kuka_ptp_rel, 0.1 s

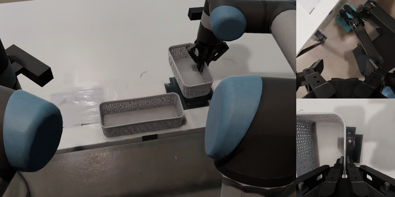R joints -187 -58 74 -103 -85 -18, 705 -180 110, -3 9 -100, 19 -98 -9, 4. L joints -205 -116 106 -81 -90 17, 331 245 307, 1 -1 -100, -66 -75 0, 85. Camera -46 35 849, 65 -4 -76, -7 -100 0

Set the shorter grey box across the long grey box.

R: PTP_REL {A1 0.00, A2 0.05, A3 0.08, A4 -0.13, A5 0.00, A6 0.00}
R: GRIP(0.0)
